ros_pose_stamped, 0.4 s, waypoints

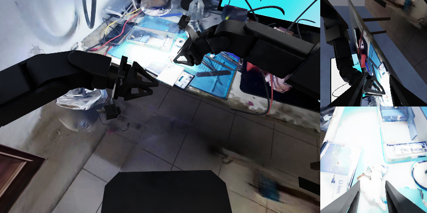R 637 -50 16, 31 66 -68, 90 -43 0, 39. L 454 44 73, -1 -92 -40, 5 40 -92, 40. Base. Camera 219 23 374, 51 -1 -86, -2 -100 0
right_pose: {position: {x: 0.6374, y: -0.0502, z: 0.0161}, orientation: {x: -0.775, y: -0.491, z: -0.336, w: 0.212}}
right_gripper: {position: 0.0390}
left_pose: {position: {x: 0.4540, y: 0.0435, z: 0.0730}, orientation: {x: 0.024, y: 0.836, z: -0.549, w: 0.009}}
left_gripper: {position: 0.0396}
base: {forward: 0.0000, left: 0.0000, turn_left: 0.000}

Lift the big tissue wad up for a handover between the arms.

right_pose: {position: {x: 0.6380, y: -0.0506, z: 0.0184}, orientation: {x: -0.777, y: -0.488, z: -0.337, w: 0.210}}
right_gripper: {position: 0.0371}
left_pose: {position: {x: 0.4540, y: 0.0435, z: 0.0730}, orientation: {x: 0.024, y: 0.836, z: -0.549, w: 0.008}}
base: {forward: 0.0000, left: 0.0000, turn_left: -0.001}
